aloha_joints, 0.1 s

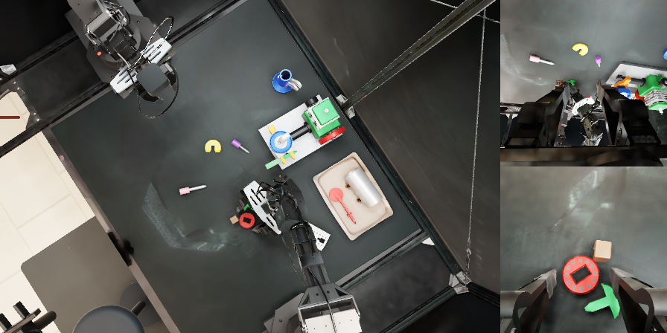R joints -22 22 21 30 65 47, 25 -116 15, -54 -4 -84, -8 100 1, 60. L joints 5 -51 51 6 56 -5, 39 245 201, 10 -57 -81, 98 18 -1, 32. Camera 92 -31 1059, 2 3 -100, 84 -55 0
[0.092, -0.885, 0.892, 0.100, 0.975, -0.092, 0.48, -0.378, 0.382, 0.362, 0.529, 1.138, 0.818, 0.90]

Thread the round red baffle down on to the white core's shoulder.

[0.092, -0.885, 0.892, 0.100, 0.975, -0.092, 0.50, -0.371, 0.404, 0.369, 0.532, 1.132, 0.804, 0.91]
